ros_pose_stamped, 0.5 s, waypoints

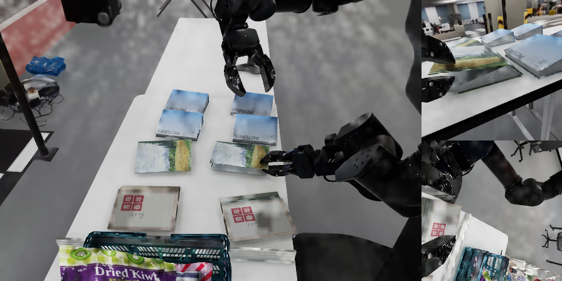R 356 -106 341, -29 74 -60, 93 37 0, 60. L 295 -154 51, 79 -39 -48, -37 32 -87, 20. Camera 443 616 764, 2 -78 -63, -100 -3 0
right_pose: {position: {x: 0.3559, y: -0.1064, z: 0.3412}, orientation: {x: -0.503, y: -0.740, z: -0.253, w: 0.367}}
right_gripper: {position: 0.0605}
left_pose: {position: {x: 0.2950, y: -0.1535, z: 0.0506}, orientation: {x: -0.408, y: 0.756, z: -0.417, w: 0.296}}
left_gripper: {position: 0.0203}

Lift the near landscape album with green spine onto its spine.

right_pose: {position: {x: 0.3558, y: -0.1062, z: 0.3411}, orientation: {x: -0.503, y: -0.740, z: -0.253, w: 0.367}}
right_gripper: {position: 0.0619}
left_pose: {position: {x: 0.2904, y: -0.1475, z: 0.0578}, orientation: {x: -0.412, y: 0.756, z: -0.413, w: 0.296}}
left_gripper: {position: 0.0000}
